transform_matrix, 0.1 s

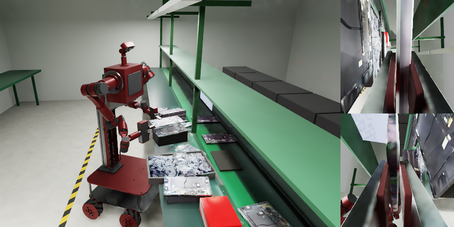R 303 -137 157, 31 95 1, 4 0 -100, 8. L 292 34 157, 77 -64 3, -5 0 100, 8. Camera 1030 -1740 911, -32 88 -34, 94 34 0
right matrix: 0.950 0.042 0.309 0.303 -0.309 -0.004 0.951 -0.137 0.041 -0.999 0.009 0.157; gripper: 0.008
left matrix: 0.642 -0.045 0.766 0.292 0.767 0.000 -0.642 0.034 0.029 0.999 0.035 0.157; gripper: 0.008

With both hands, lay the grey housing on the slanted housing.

right matrix: 0.951 0.043 0.307 0.303 -0.308 0.006 0.951 -0.136 0.039 -0.999 0.019 0.143; gripper: 0.000
left matrix: 0.647 -0.044 0.761 0.294 0.761 -0.012 -0.648 0.035 0.038 0.999 0.026 0.146; gripper: 0.000
